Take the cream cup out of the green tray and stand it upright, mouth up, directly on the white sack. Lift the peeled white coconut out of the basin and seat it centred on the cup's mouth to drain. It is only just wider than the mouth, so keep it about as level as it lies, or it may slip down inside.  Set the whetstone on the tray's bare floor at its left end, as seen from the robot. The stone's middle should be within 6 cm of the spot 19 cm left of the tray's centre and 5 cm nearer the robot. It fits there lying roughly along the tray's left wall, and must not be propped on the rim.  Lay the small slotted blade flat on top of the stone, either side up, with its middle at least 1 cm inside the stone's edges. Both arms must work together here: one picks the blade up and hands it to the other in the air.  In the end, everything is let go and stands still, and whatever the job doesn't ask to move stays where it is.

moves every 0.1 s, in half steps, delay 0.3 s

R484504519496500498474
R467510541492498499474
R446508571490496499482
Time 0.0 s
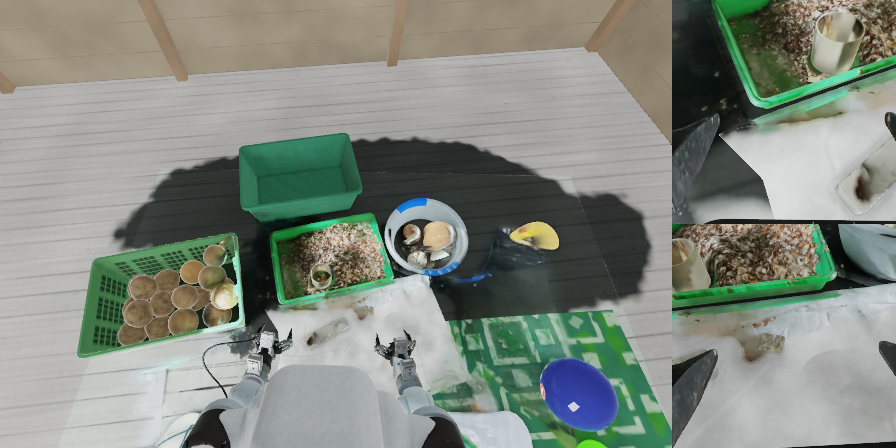C559 R548809317491559580599499511101e569733174 L443806323516556581598498482101e415733177

R439512583486496497500e500590598
R430510592486496499500e500592616
R428512594486494497500
R426514593484496497500
R430514594485492493500e635518741
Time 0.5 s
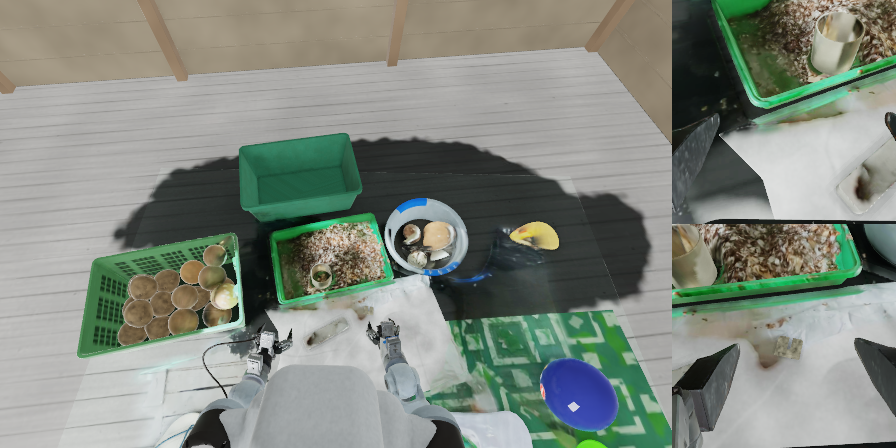C559 R537813330491568572599499513076e570747190 L443806323516556581598498482101e415733177

R432520594483492491500e587502742
R436518598483492491500
R436516596485492493500
R438518596485494493500
R440520593483496493500e462464670
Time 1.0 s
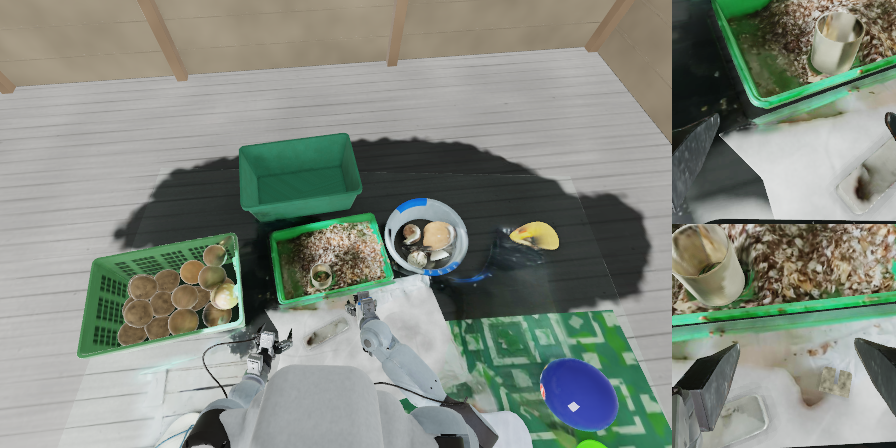C559 R518818351490580560599501516076e587756239 L443806323516556581598498482101e415733177

R442518595483496493500
R449524591487498493500
R459534580489498493500
R471548559492498495500e450464578
R484552550
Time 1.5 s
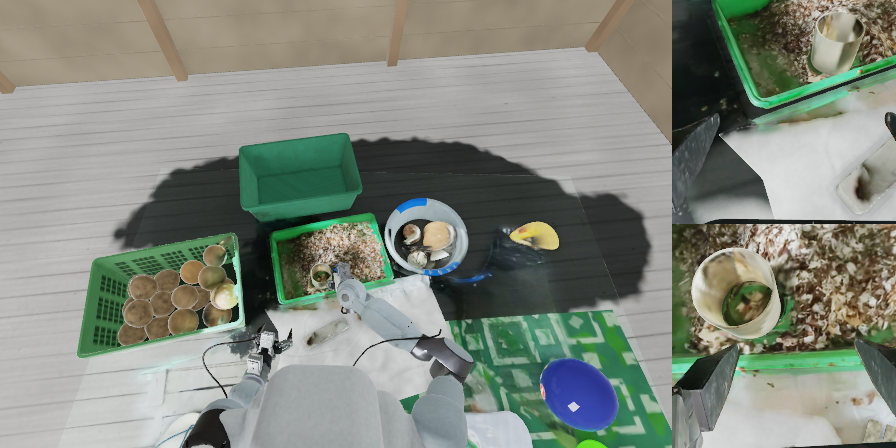C559 R500822374489588546598501521076e578750280 L443806323516556581598498482101e415733177

R493552535
R494546525e473478534
R499526514e490480527
R507506509
hold
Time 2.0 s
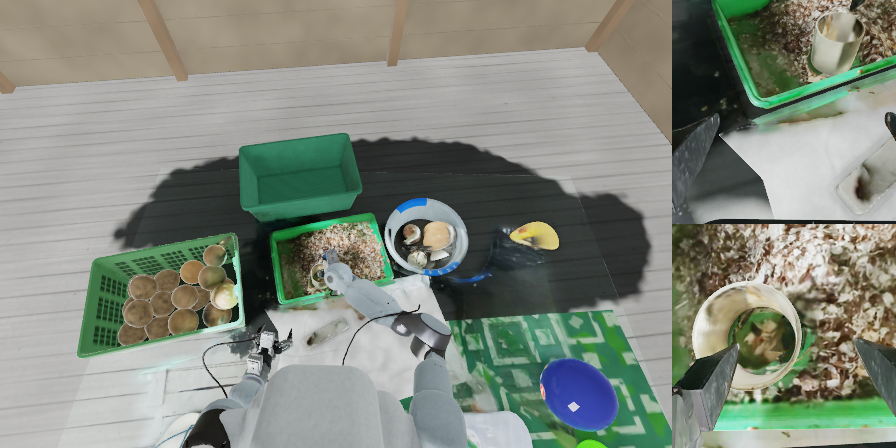C559 R491833386490590542598500522076e566744295 L443806323516556581598498482101e415733177

hold
hold
R499514510
R500528518
R505522514
R507520507e496476524
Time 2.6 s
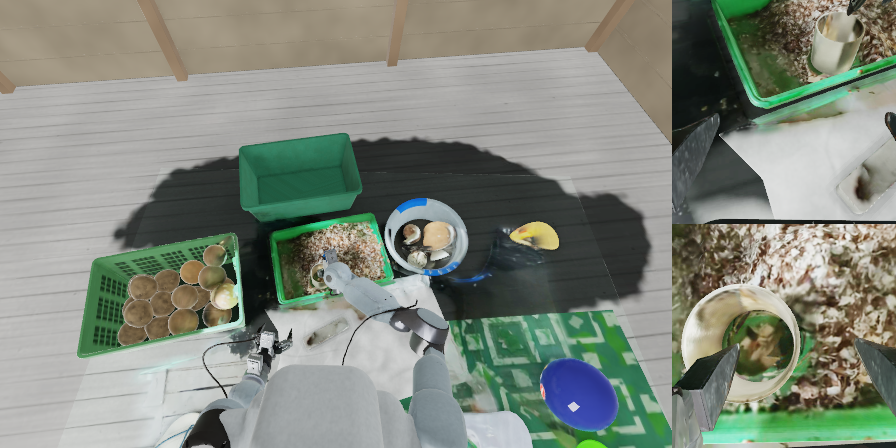C559 R491836387491590542598500522076e564742299 L443806323516556581598498482101e415733177

R502522506e494472529
R507522507
R506522503
R502512502
R502510500e497486512
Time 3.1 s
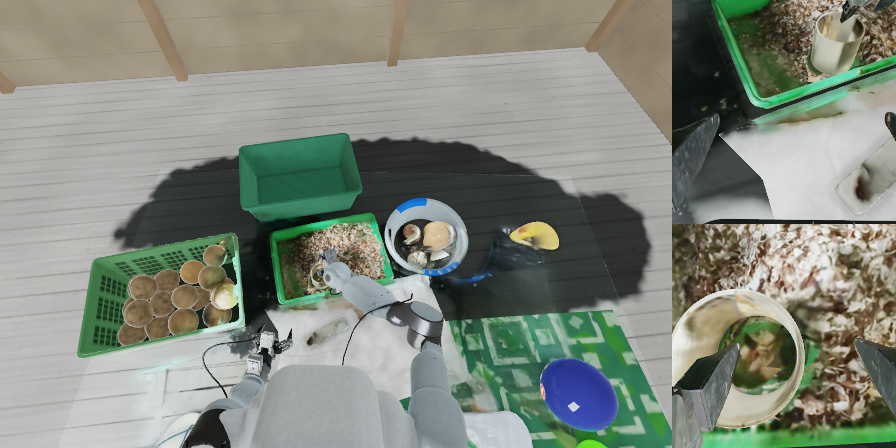C559 R491841390491590542598500522076e562738303 L443806323516556581598498482101e415733177

R500514498e495484514
R502514502
R504516502
R502510500
R502506498498500500460
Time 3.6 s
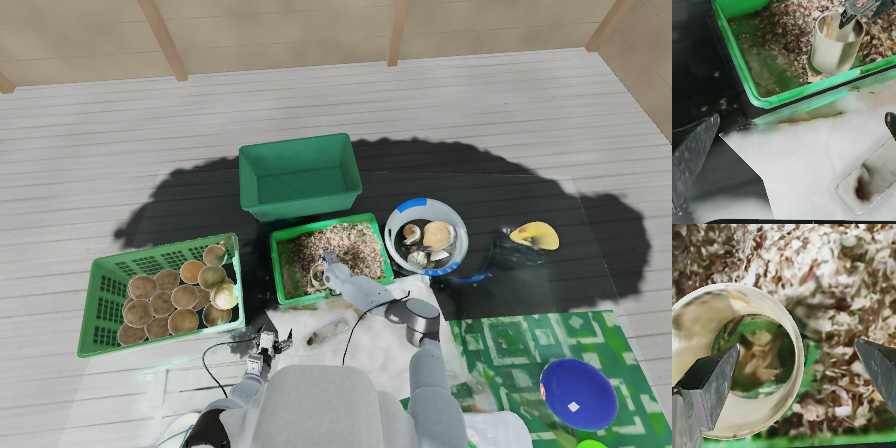C559 R491845390491590542598500522076e560737305 L443806323516556581598498482101e415733177

R500504496498500500460e499494506
R500502498500500500460
R500498502502500500460
R500500500500500500466
R502500500500500498481
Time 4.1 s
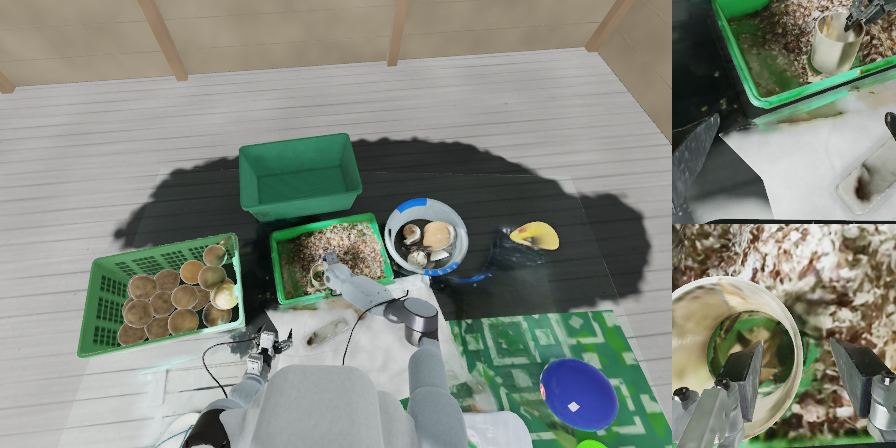C559 R492847390491591541598500522040e559736305 L443806323516556581598498482101e415733177

hold
hold
hold
hold
hold
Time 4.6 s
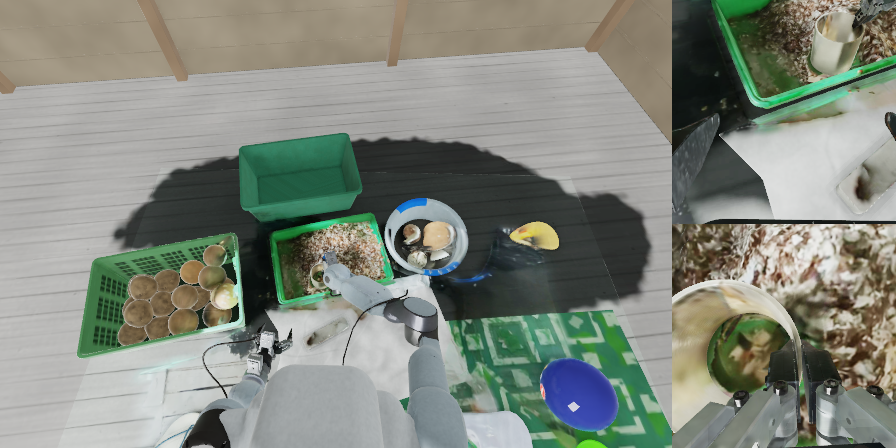C559 R491847390491590542598500522004e559736305 L443806323516556581598498482101e415733177

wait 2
R502474500
R502446500
R494408504
R486386505
R503384494
R523390482e579446507
R559434463e595450490
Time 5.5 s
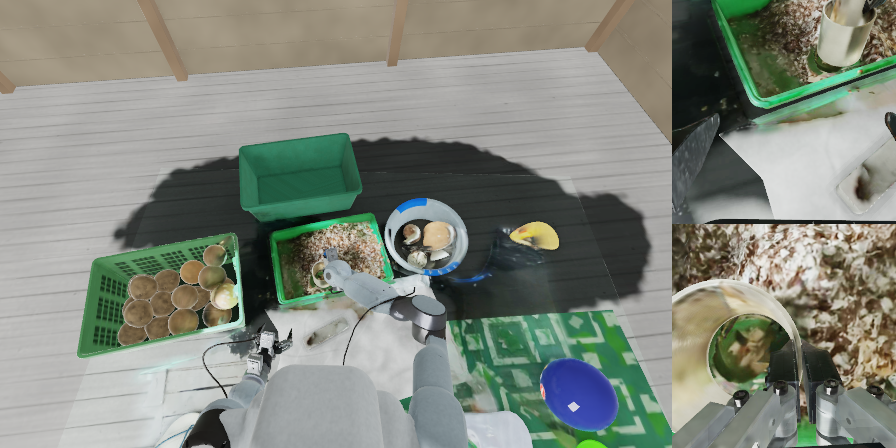C559 R494835389493591541598498521004e566732306 L443806323516556581598498482101e415733177

R578468453
R593498436
R589502436
R587502436
R589504436e584462445
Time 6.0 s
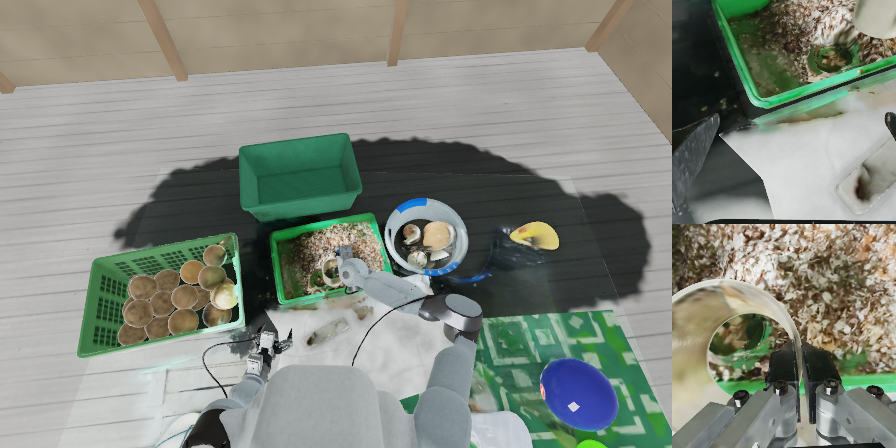C559 R509818382493590542598498521004e587723303 L443806323516556581598498482101e415733177

R589504436e577456441
R591500440
R591500442
R591504436
R591506434
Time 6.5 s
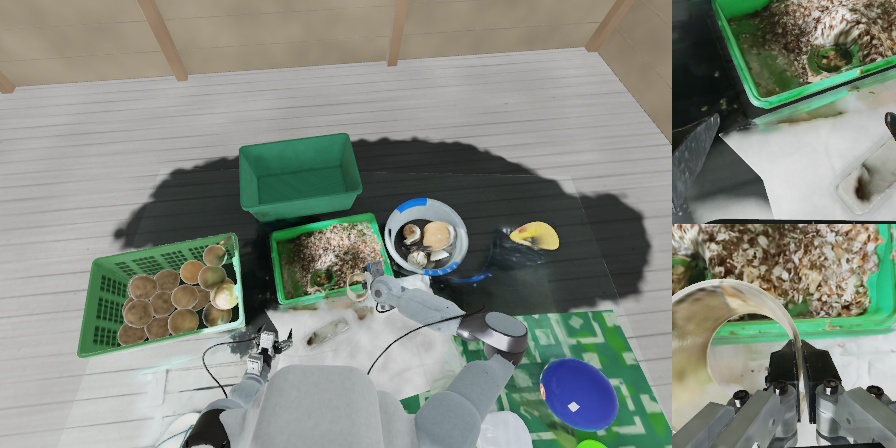C559 R534819367492591542598498521004e608715288 L443806323516556581598498482101e415733177

R591504438
R593504438
R593506438
R591520440
R589532442
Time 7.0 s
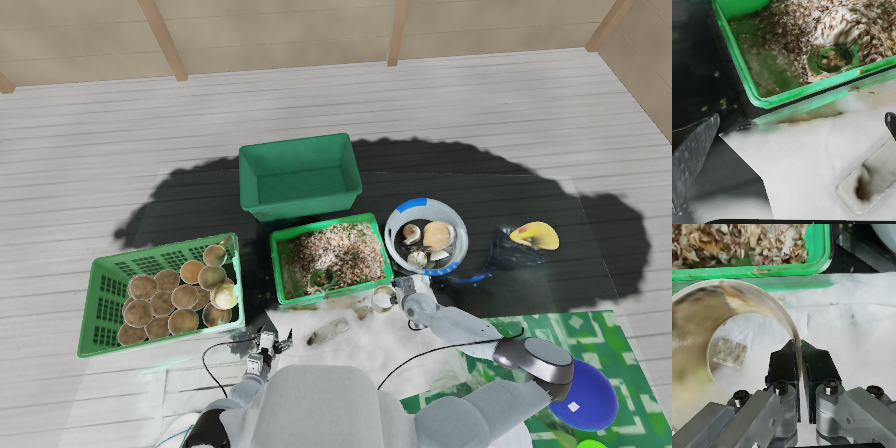C559 R560820353492590542598499522004e623704270 L443806323516556581598498482101e415733177

R565566456
R540594473
R511590485
R507574493e485548511
R502548500e488538503
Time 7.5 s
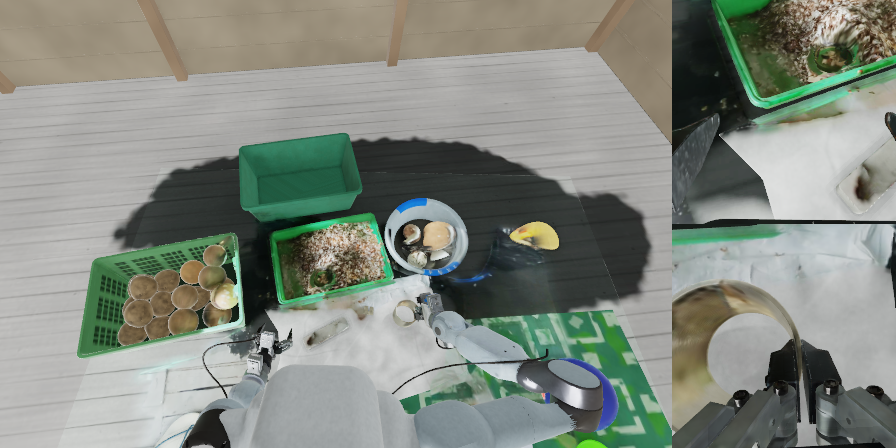C559 R580830341492590542598499522004e628698258 L443806323516556581598498482101e415733177

R498530500
R498520502
R494520502
R496512500
R496506498
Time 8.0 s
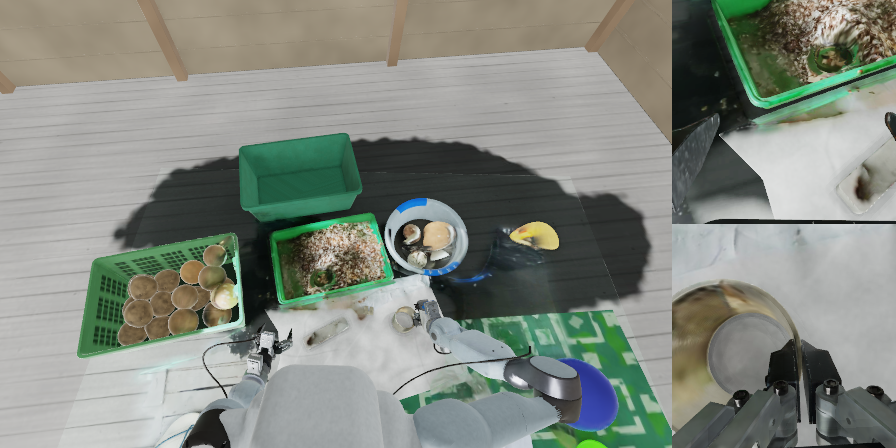C559 R582844339492591541598499521004e625707261 L443806323516556581598498482101e415733177

R496504494
R496504494
R496504494
R496504494
R496504494
R496504494
R496504494
R496504494
R496504494
R496504494
R496504494
R496504494498500502526
R496504494498500502526
R496502496500500502520
R496500500500498500506
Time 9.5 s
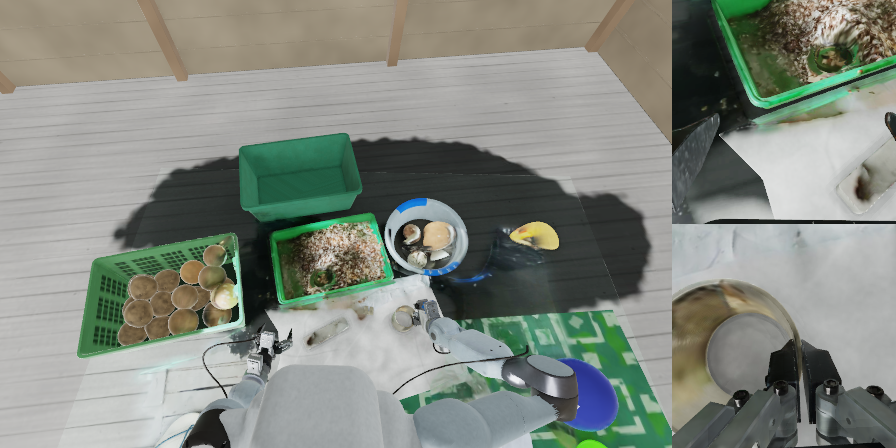C559 R582846340492590542598499521006e624708261 L443806323516556581598498482101e415733177

hold
hold
R498498502
R498498502
hold
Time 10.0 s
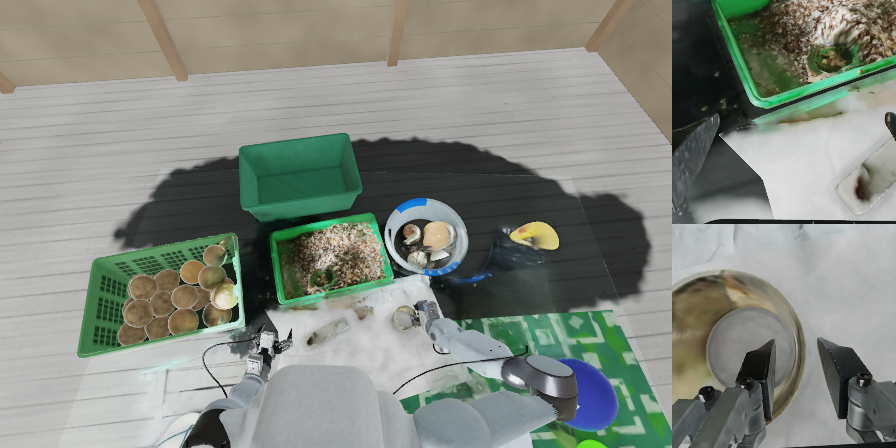C559 R581846339492591541598499522029e624708261 L443806323516556581598498482101e415733177

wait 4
R500472502
R500446500
R499412508500508502540
R495392514500516502540
R498396544502522502540
R500410566502524502540
R510438595502524500530
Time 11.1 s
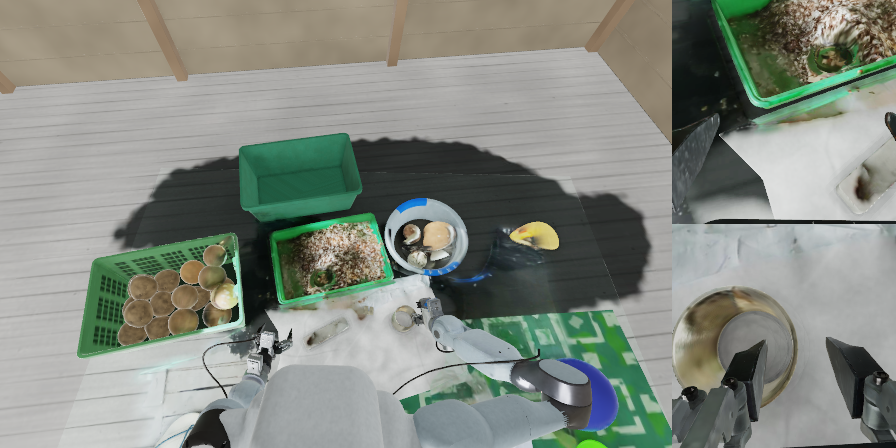C559 R583834339493591540598499518050e627703259 L443806323516556581598498482101e415733177

R515464611502524500517
R522484619502526500505e473546557
R530490618502526498500e467548559
R530494614500526500500
R532494614500524500500
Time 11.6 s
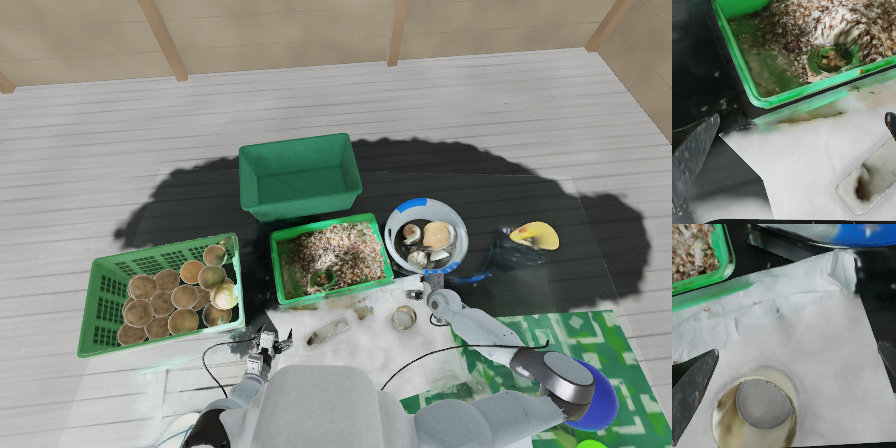C559 R584819359501591541600500496100e625702264 L443806323516556581598498482101e415733177

R534492620500524498500
R534496616498526498500
R528514594498522500500
R528534572496516500500
R523556540492510501500
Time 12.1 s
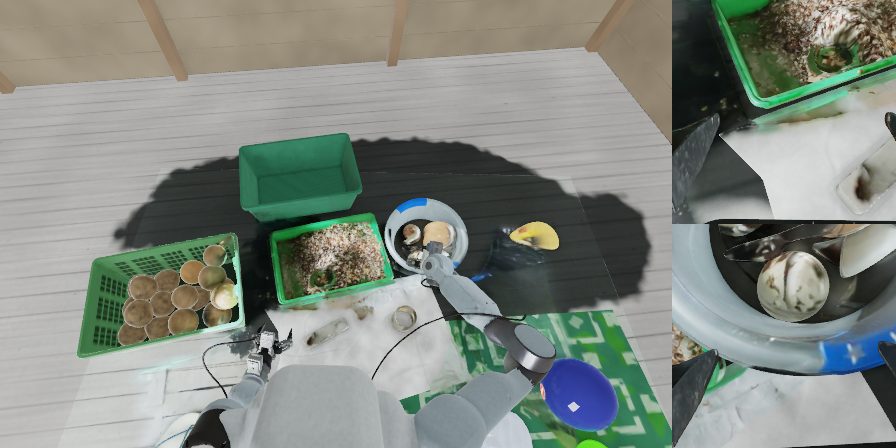C559 R589818388510591539597500476100e614712281 L443806323516556581598498482101e415733177

R520562526492508501500
R519562510494504501500e455508538
R514554503494502501500e463504531
R514528501
R508508501
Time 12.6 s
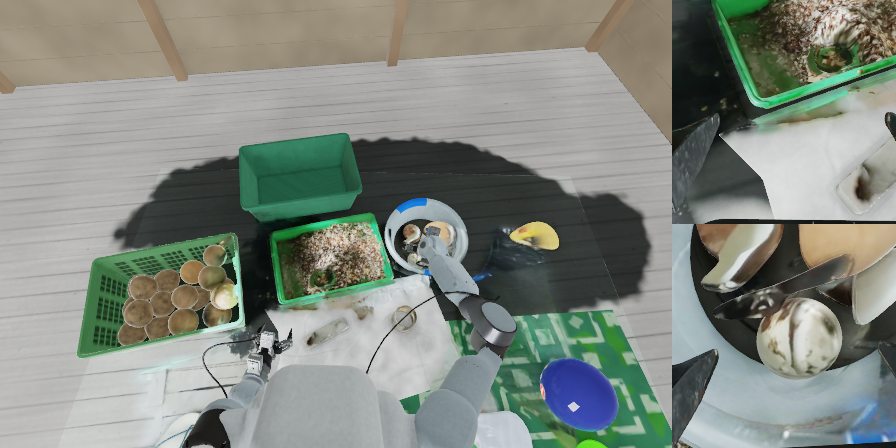C559 R592828402512593534594501467100e600718296 L443806323516556581598498482101e415733177

hold
hold
hold
hold
R498522502496500502500
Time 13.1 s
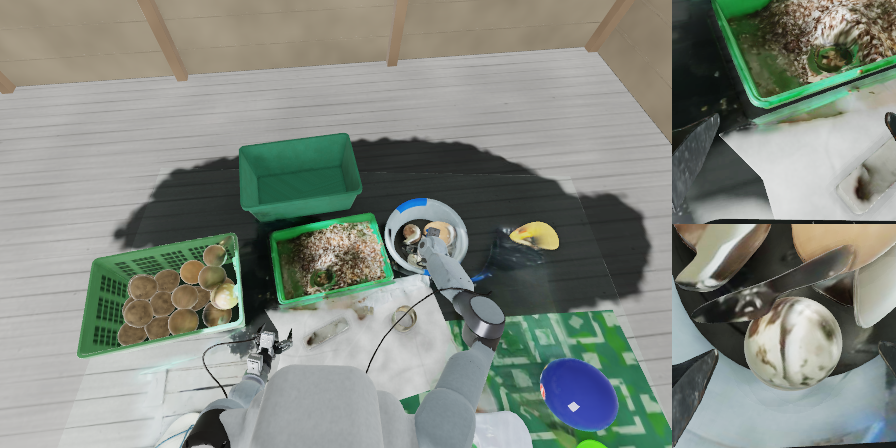C559 R594834403512594532594499466100e595719300 L443806323516556581598498482101e415733177

R496542504494500502500
R504532502
R512530495
R510534495
R501536494
R505528494e471506514
R510522495e475502514
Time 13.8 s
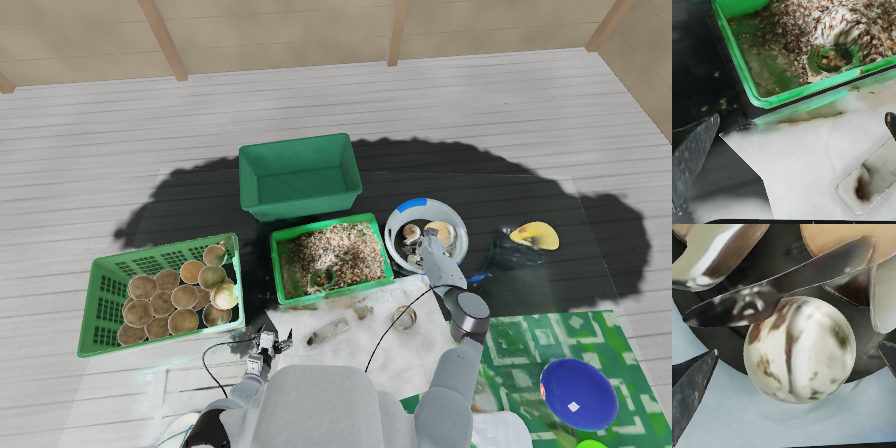C559 R593840404511595530594500466100e588721303 L443806323516556581598498482101e415733177

R510516499
R504514502
R504516498
R503520494
R505516494
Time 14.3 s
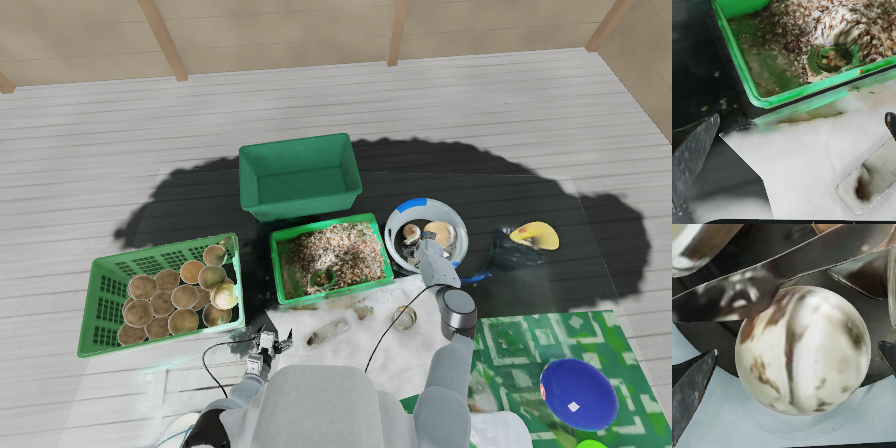C559 R593846404511595530594500466100e581723306 L443806323516556581598498482101e415733177

R504510496498500500491
R504506496498500500491e488502505
R504504496498502500482
R504500498500500500482
R500498502500500500482
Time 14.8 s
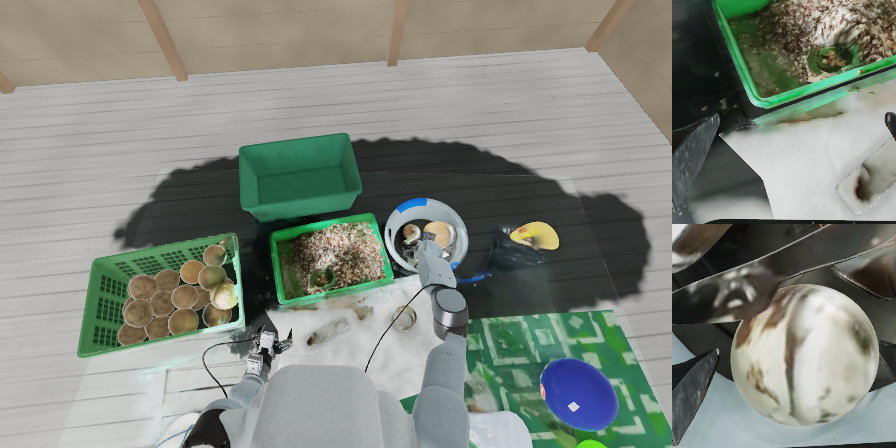C559 R593849404511595530594500466096e577725307 L443806323516556581598498482101e415733177

R500498502500500500482
R500498502500502500491
R500498502500500500491
R500498502500500500491
hold
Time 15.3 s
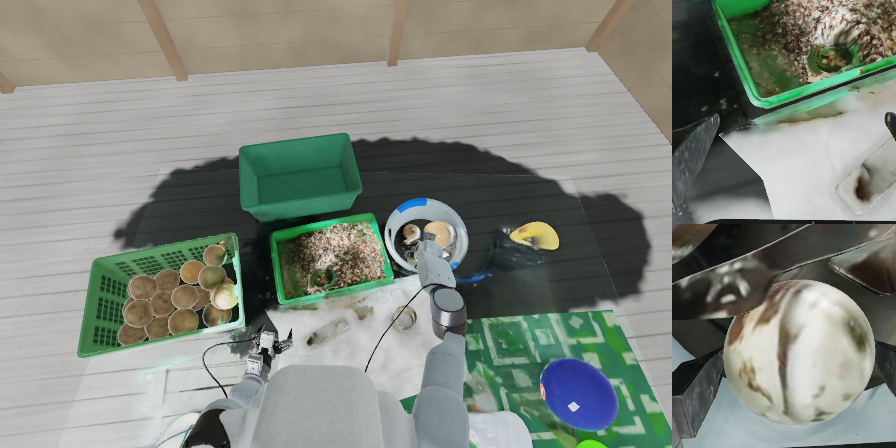C559 R594849403511595529594500466088e577725307 L443806323516556581598498482101e415733177

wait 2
R500472498
R498446496
R490412497
R476392500
R474382500
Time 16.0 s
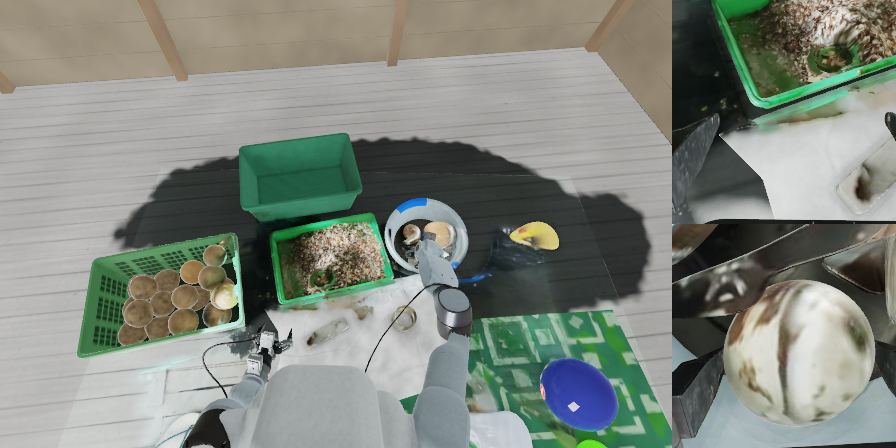C559 R595846402512595528594498465088e582722306 L443806323516556581598498482101e415733177

R478382496
R471400468
R465414445
R455458414
R448488402e553476439
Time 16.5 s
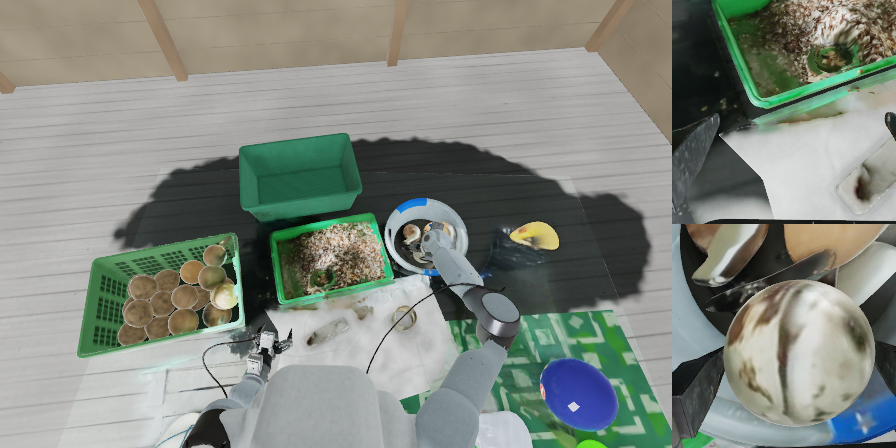C559 R594820399512595528594498465088e603709298 L443806323516556581598498482101e415733177

R448510386e545484440
R454514383
R454510385
R452510386
R454510385
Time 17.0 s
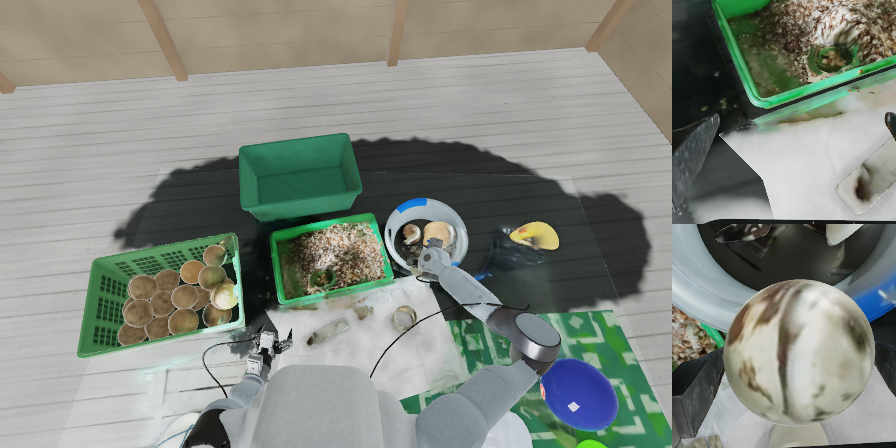C559 R586813377512595529594499465088e617702283 L443806323516556581598498482101e415733177

R456512383
R459522393e516514450
R464532405e509522459
R474544432
R484554457
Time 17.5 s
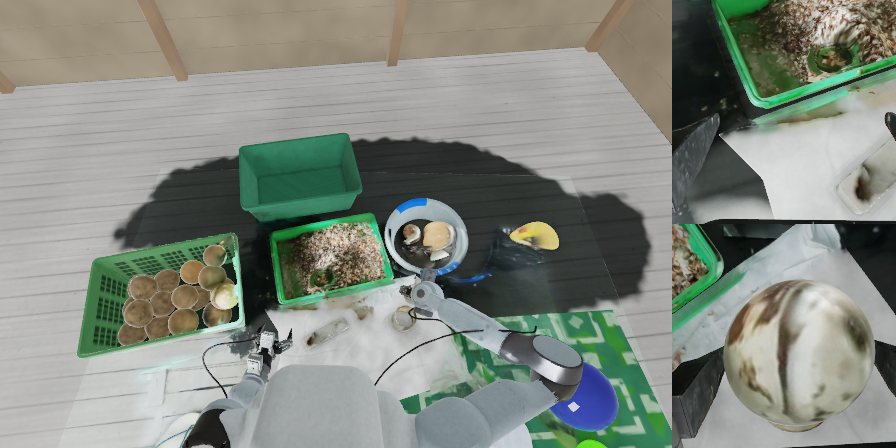C559 R576816349511595529594499466088e623701271 L443806323516556581598498482101e415733177

R492556479
R497552488
R504528498
R502510496
hold
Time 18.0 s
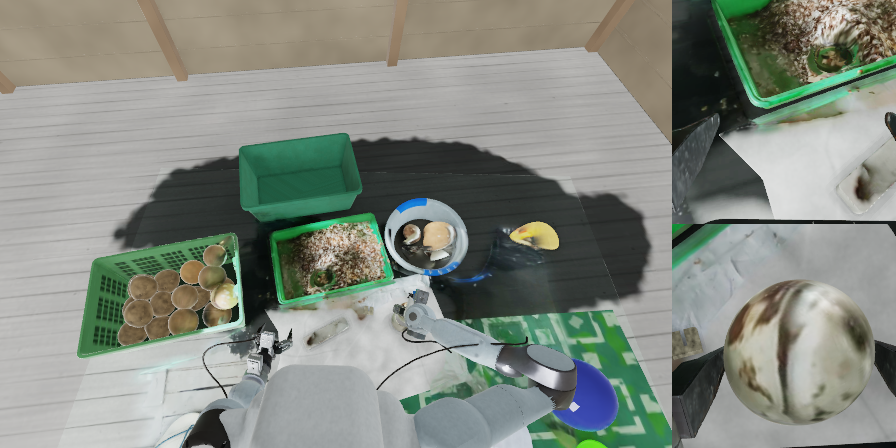C559 R571828337510595529594500466088e623706267 L443806323516556581598498482101e415733177

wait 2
R500518498
R498530500
R502534498
R504526500
R504520500
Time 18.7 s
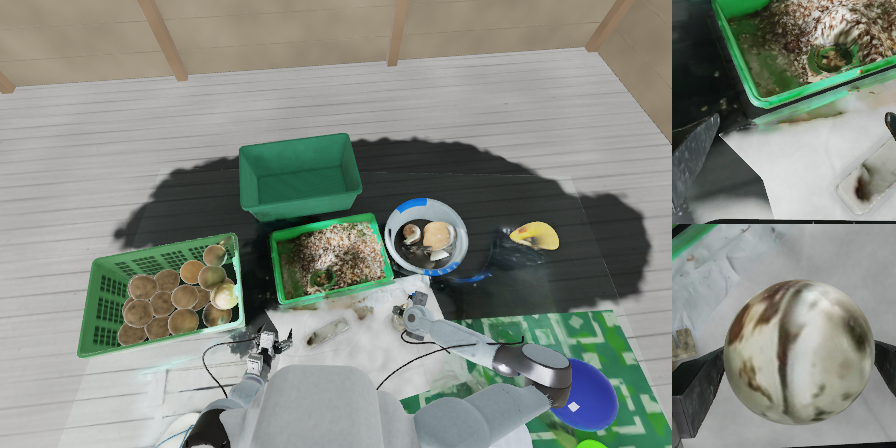C559 R571832337511595529594500466088e622708268 L443806323516556581598498482101e415733177

R502518500
R500516498
R502516498
R502516500
R502516500
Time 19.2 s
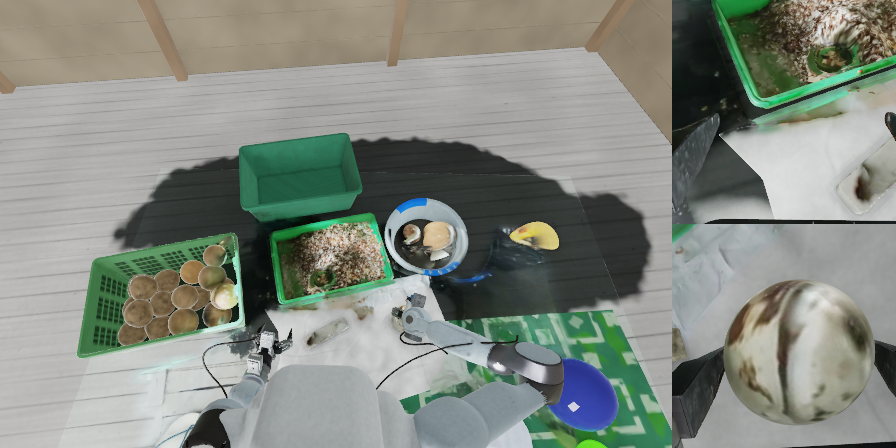C559 R571838337511595529594500466088e620711270 L443806323516556581598498482101e415733177

R502510500
R500504498
hold
hold
hold
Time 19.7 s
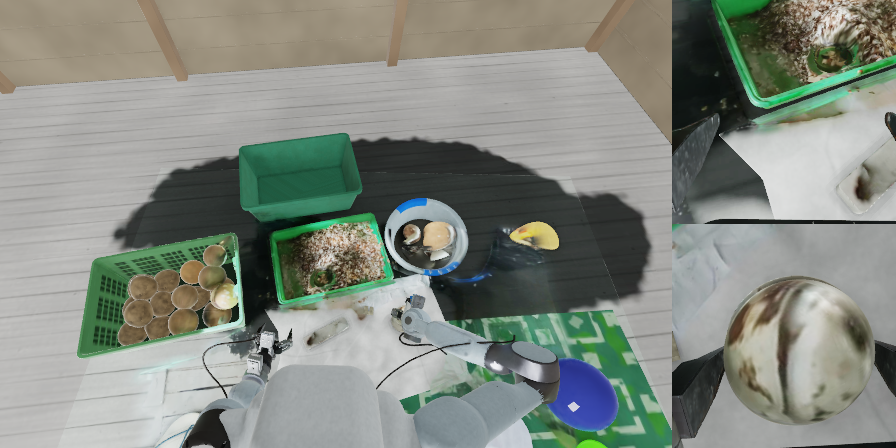C559 R571841337511595529594500466088e620713270 L443806323516556581598498482101e415733177

R500500500500500500514
R500500500500500500514
R500500500500500500511
hold
hold
hold
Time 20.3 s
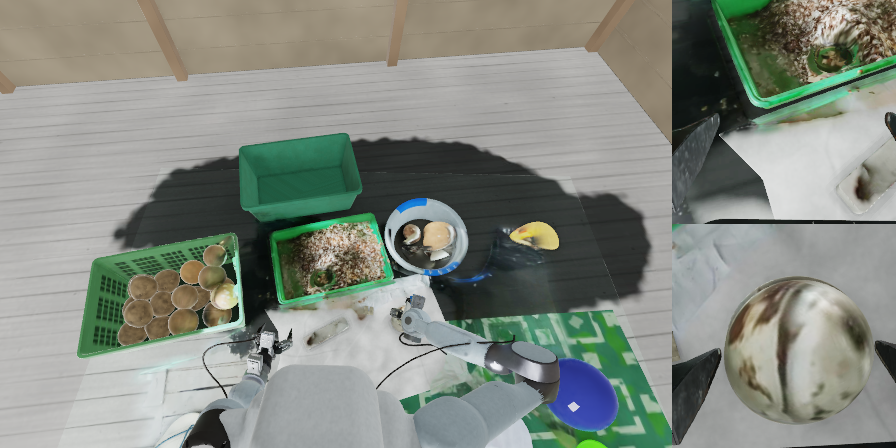C559 R571841337511595529594500466099e620713270 L443806323516556581598498482101e415733177

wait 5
R500480500 L510510499488500503482
R500458500 L520520496476500506482
R502430506502498500500 L538522503468504507488
R503414508504494500500 L548532502463506509500e480566572
R503406514508482499500 L555538507465516511500e318540672
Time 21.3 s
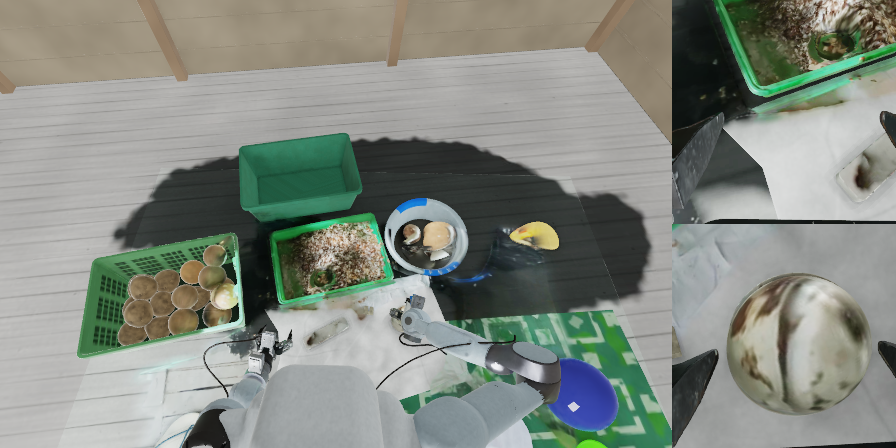C559 R571839336511595528594499466101e620711269 L444809321515562577598498482092e413734180

R506406520512472499500 L561548505467528513500
R508420521514470499500e524460450 L549574490466542521500e281476783
R508438519514472499500e518468454 L543588482468550523500e351464774
R505460512508478499500 L525582492480552522500e420460712
R505472508506484498500 L528568504491550513500
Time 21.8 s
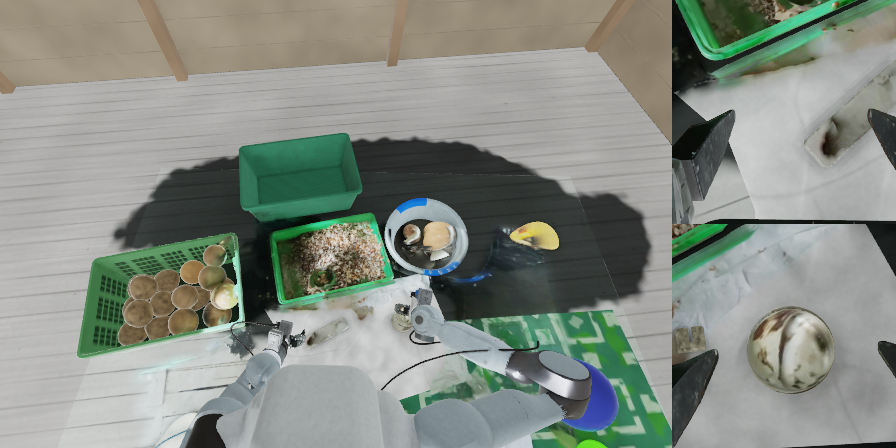C559 R573818339507593536598500481101e626700262 L458818321518583553596497472084e391743209

R502484506504492500500 L536564499493550507500
R502496500 L526562500495548506500e500482598
L522560500497546506500
R504500500 L524558502498544504500
R504500500 L522544500498534504500
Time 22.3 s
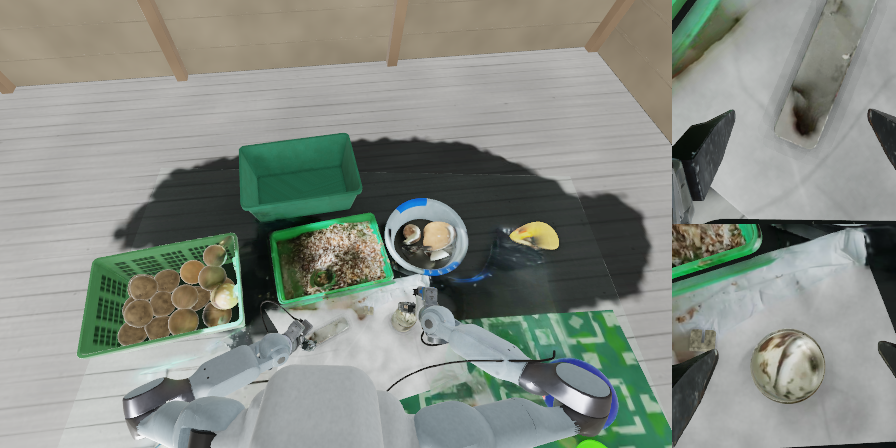C559 R573810342502591542600500496101e629695256 L470837318528591530574500432084e374737254

R504500500 L512532501498522504500e513488561
L506516501498510502500e506486544
L498506504
hold
hold
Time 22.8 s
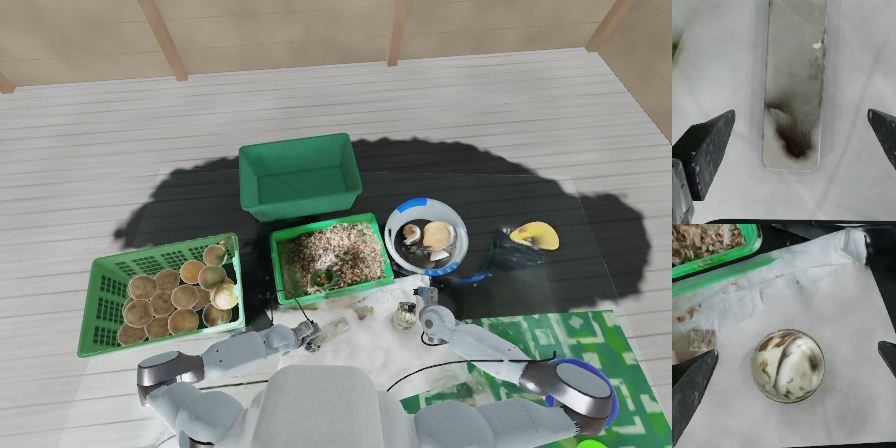C559 R574810342502591542600500496101e629695255 L475847317533593519550500413084e377736270

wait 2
L511514507500504500500
L521528512
L528538520500506500500
L524540518e531510539
L513528517e521500538
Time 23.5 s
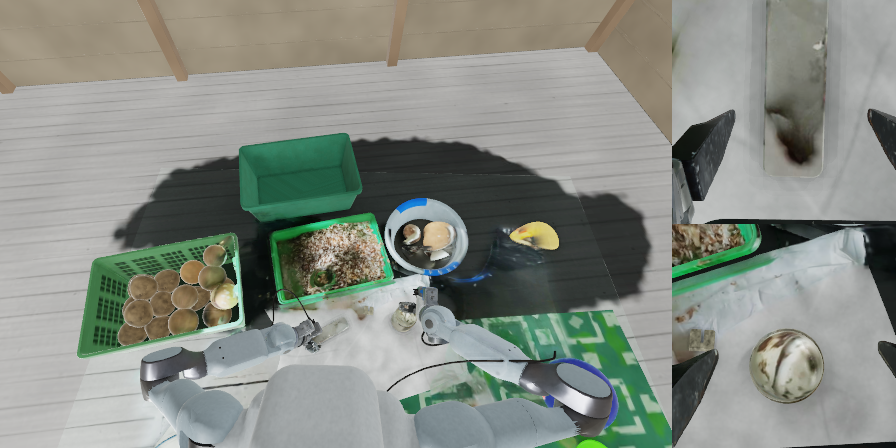C559 R574810342502591542600500496101e629695255 L477850318533593518548500412084e379736274

L507522513
L511522511
L513520509
L509516507e514496525
L504508504e508488527
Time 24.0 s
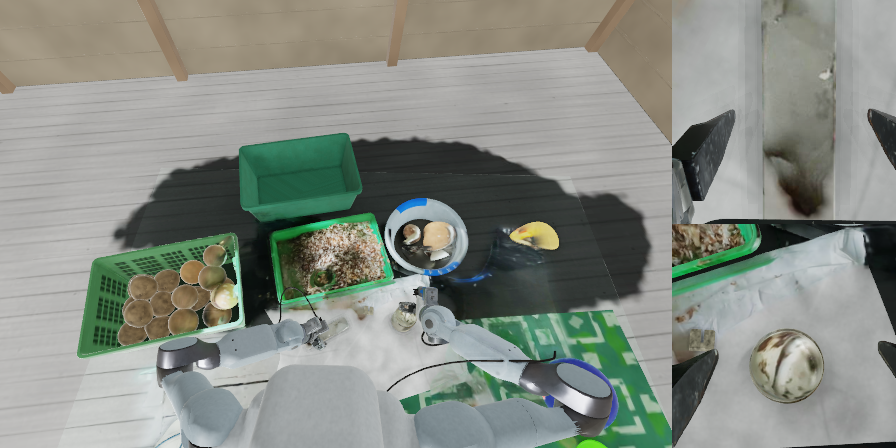C559 R574810342502591542600500496101e629695255 L483857322533593517546499411084e385738281

L503506508
L504510506
L508512505
L506512505e514496521
L506510503e510492523
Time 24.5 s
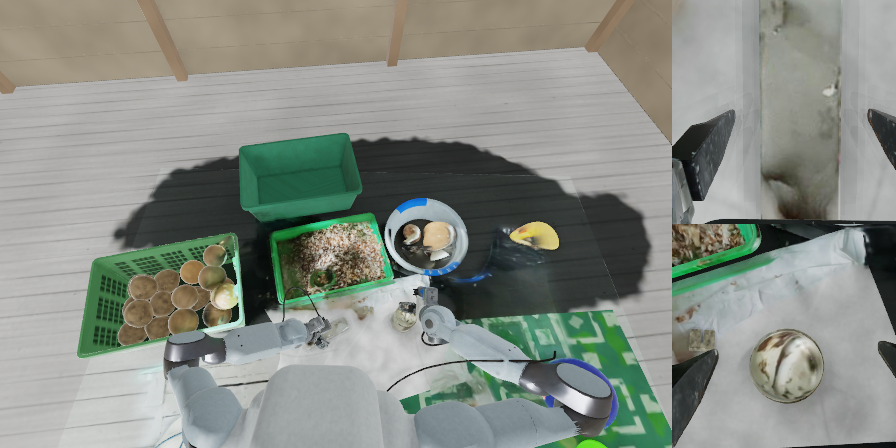C559 R574810342502591542600500496101e629695255 L485860323533593517546500411084e389739285

L501504506502502502460
L498500502502502500460
L498500502502500500460
L498500502500500500460
L498500500500500500460
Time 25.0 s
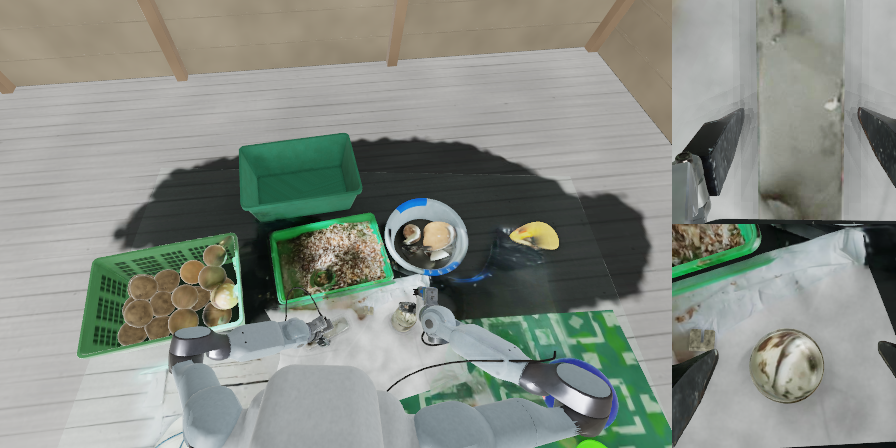C559 R574810342502591542600500496101e629695255 L487862324533593517546500411064e391738288

L498500500500500500460
L498500500500500500460
hold
hold
hold
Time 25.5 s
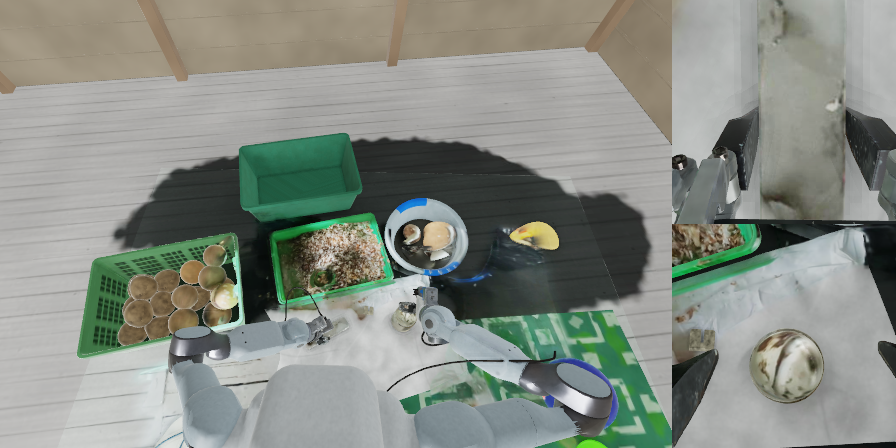C559 R574810342502591542600500496101e629695255 L487862324534593517545500411051e391738288

hold
L498474500500494500490
L498448500500486500490
L508410503502478498490
L518386502502474496490e469478489
L508388523502468496490e471474494
L492398549504464496490
L469436581504462498490
L454472594502462498490
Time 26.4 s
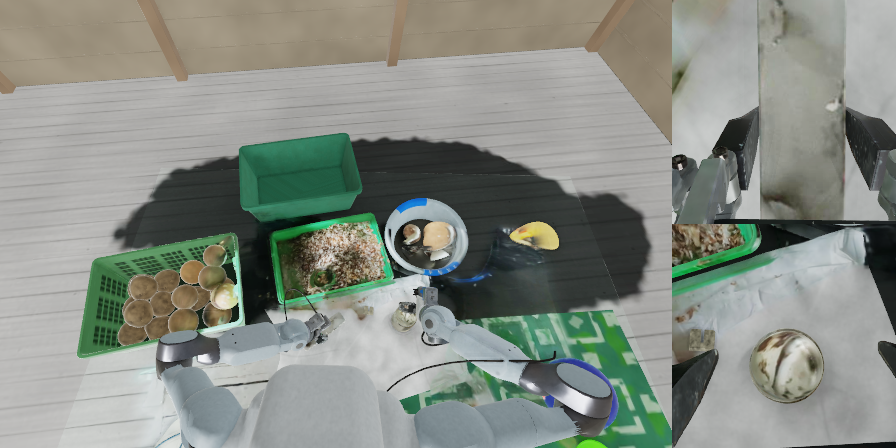C559 R574810342502591542600500496101e629695255 L484846324528594522562500421051e385735285

L442492603502462500490e500482522
L437496608504462502490e503478530
L437494612504462502490
L441494607502462500490
L445492609504462500490
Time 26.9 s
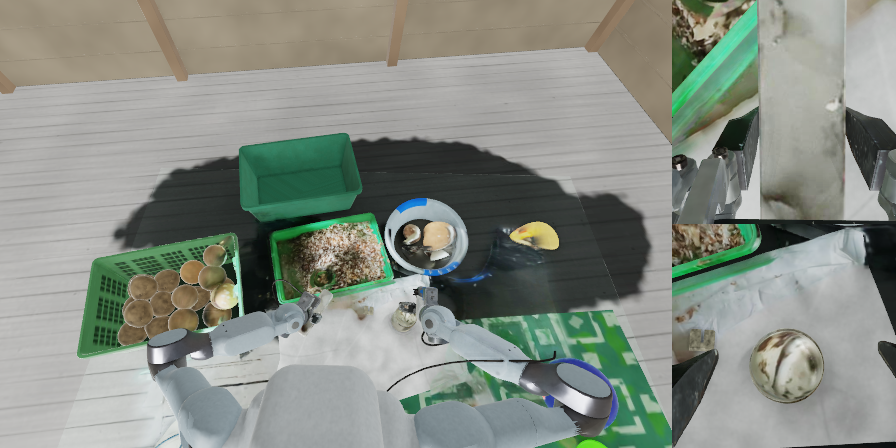C559 R574810342502591542600500496101e629695255 L473836343520593530585499447051e382732285

L443492613504460502490e521492534
L441494609502460500490e525490538
L439492612504462502490
L435494610502462502490
L441492607502462500490
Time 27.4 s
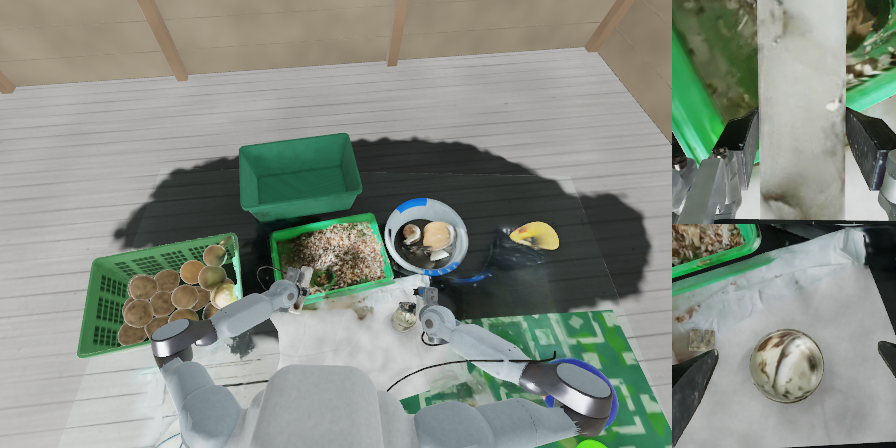C559 R574810342502591542600500496101e629695255 L458836368508593535598499479051e386731291

L446504595502464500490
L453518580502466502490
L474534546502474502490
L488538523502482500490
L497524506500492500490e517504509
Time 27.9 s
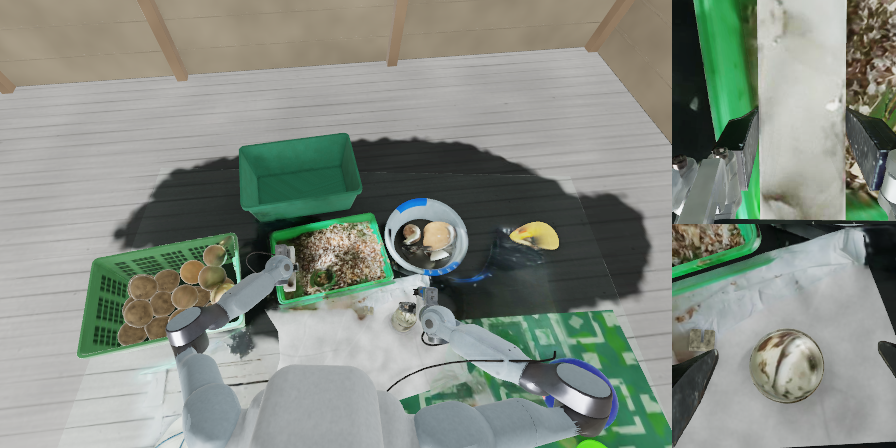C559 R574810342502591542600500496101e629695255 L444838392496593536599500511051e394732298

L498506502e505496508
L501492508
L503490510
L503494508
L503494508
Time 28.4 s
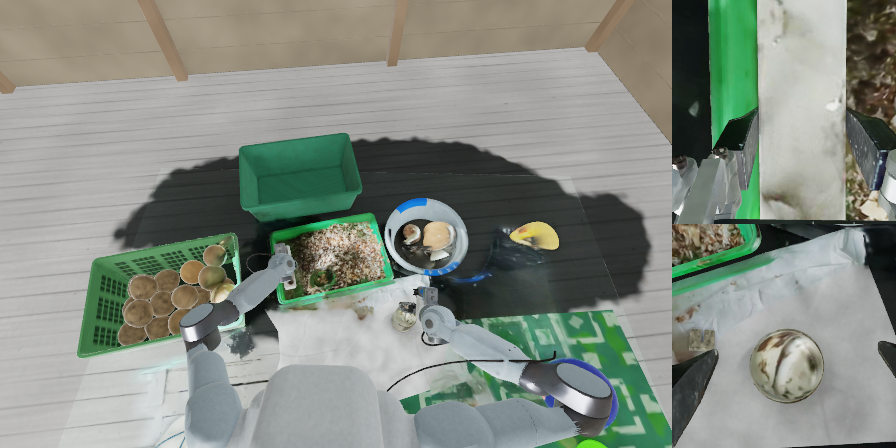C559 R574810342502591542600500496101e629695255 L441845395491593536598501521051e401734301

L503494508
L505492508
L505492508
L504494506
L504496504
L504496504
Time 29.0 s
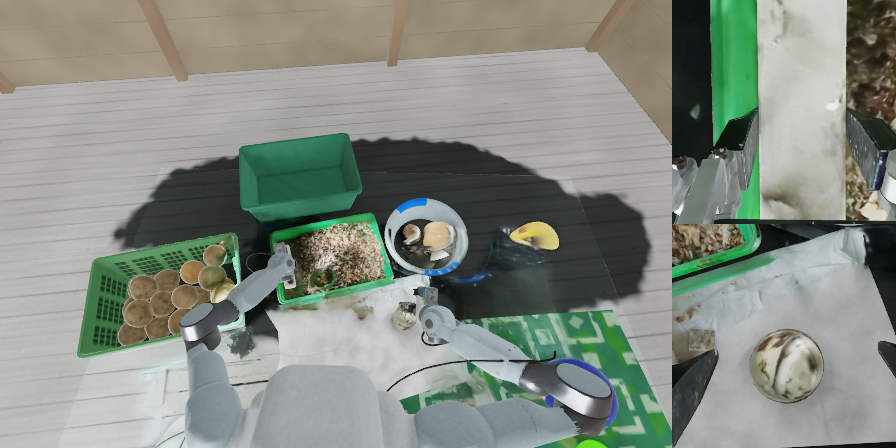C559 R574810342502591542600500496101e629695255 L440844395491593536598501522051e401734301

L504496504
L504496504
L502496502
hold
hold
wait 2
